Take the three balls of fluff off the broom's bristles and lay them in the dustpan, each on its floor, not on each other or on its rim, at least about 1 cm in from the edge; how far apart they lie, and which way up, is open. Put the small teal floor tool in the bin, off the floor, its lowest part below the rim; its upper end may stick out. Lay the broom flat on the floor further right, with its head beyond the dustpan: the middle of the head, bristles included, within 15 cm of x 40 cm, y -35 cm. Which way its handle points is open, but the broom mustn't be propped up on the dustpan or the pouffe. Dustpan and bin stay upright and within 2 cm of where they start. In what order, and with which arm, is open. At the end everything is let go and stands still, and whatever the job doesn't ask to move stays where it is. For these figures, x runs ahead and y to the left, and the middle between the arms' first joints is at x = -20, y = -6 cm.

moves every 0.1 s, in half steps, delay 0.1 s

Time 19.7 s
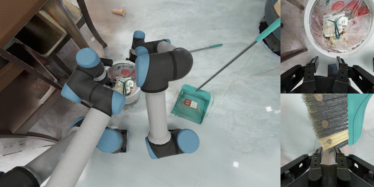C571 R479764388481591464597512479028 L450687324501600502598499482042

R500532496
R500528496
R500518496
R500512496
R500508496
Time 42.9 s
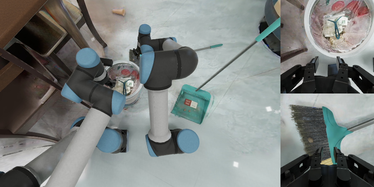C571 R486761414487599489598511482027 L450687324501600502598499482042

R434512515
R470508504
R494504498
R500504498
R500504498
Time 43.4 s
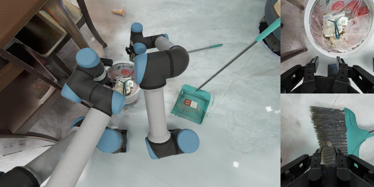C571 R480762415486598489598511482027 L450687324501600502598499482042

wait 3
R500514498
R500526498
R500534498
R500532498
R500530498
R500526498
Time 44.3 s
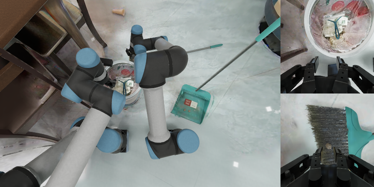C571 R480768415486598489598511482027 L450687324501600502598499482042

R500522498
R500514498
R500510498
R500506498
R500504498
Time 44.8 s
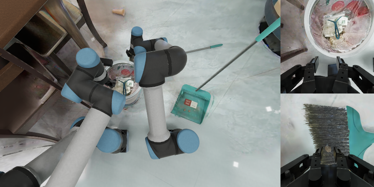C571 R480770415486598489598511482027 L450687324501600502598499482042

R500504498500500502483
R500502498500500502483
R500502500500500500485
hold
R504490496502498496500
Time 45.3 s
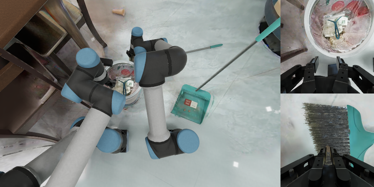C571 R480771415486598488598511482011 L450687324501600502598499482042

R504476492504494494500
R504466490506492490500
R504464492506492488500
R504464490506492488500
R504470492504494492500
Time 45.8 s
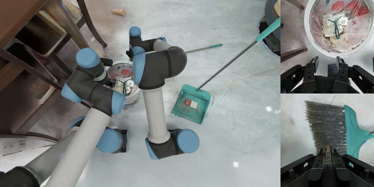C571 R481766413494599491599505487011 L450687324501600502598499482042

R500480496504496496500
R498490500
R498492500
R500492502
R500492502
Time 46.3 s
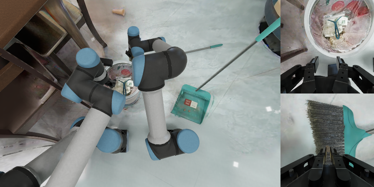C571 R481764412496600492599503489011 L450687324501600502598499482042

R500494502
hold
hold
hold
hold
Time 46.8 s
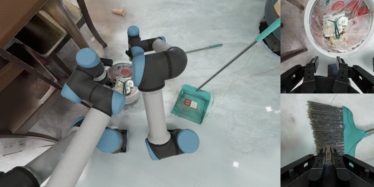C571 R481763412496600493599503489011 L450687324501600502598499482042

R508498498
R536494492
R576488479500498498500
R618484465500496496500
R650478449502494492500
R673476427502494492500
R687474403500494490500
